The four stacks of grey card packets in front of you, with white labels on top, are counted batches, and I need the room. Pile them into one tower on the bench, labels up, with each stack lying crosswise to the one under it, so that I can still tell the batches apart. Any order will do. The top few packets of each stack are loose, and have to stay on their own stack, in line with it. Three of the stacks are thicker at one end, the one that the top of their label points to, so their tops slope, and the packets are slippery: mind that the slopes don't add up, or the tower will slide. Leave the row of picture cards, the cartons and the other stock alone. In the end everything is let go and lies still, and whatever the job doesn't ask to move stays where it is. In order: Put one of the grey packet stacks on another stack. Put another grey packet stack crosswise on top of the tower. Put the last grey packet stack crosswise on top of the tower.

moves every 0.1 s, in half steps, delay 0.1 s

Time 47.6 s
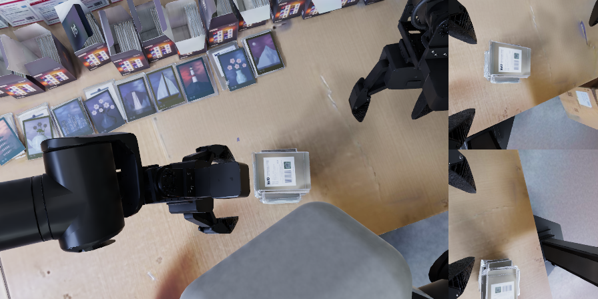C581 R572697292503590456400500494092e624602279 L506702262555583502504500400092e403609231

hold
hold
hold
hold
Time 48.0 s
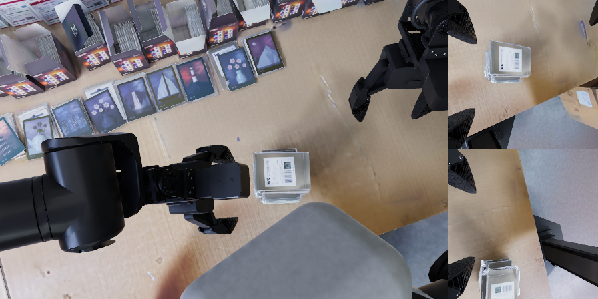C581 R572697292503590456400500494092e624602279 L506702262555584502504500400092e403609231

hold
hold
hold
hold
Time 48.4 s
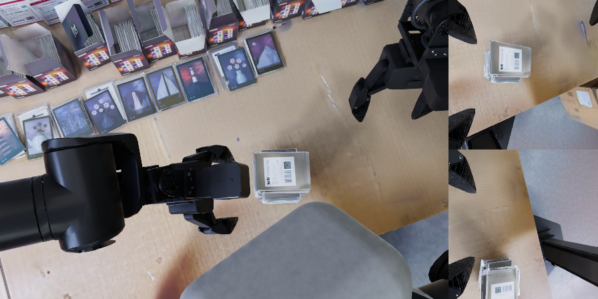C581 R572697292503590456400500494092e624602279 L506702262555584502504500400092e403609231

done
